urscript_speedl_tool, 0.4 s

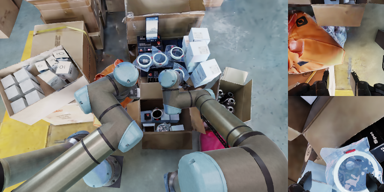R 222 818 461, 39 81 45, -68 -8 73, 88. L -141 702 266, -29 96 5, 5 7 -100, 38. Camera 1268, 1 92 40, 100 -1 0

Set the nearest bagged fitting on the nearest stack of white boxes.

speedl(in_tool([-0.002, -0.006, 0.040, -0.05, -0.02, -0.06]), a=5) # right
rq_move(0) # right
speedl(in_tool([0.000, 0.000, 0.000, 0.00, 0.00, 0.00]), a=5) # left
rq_move(144) # left
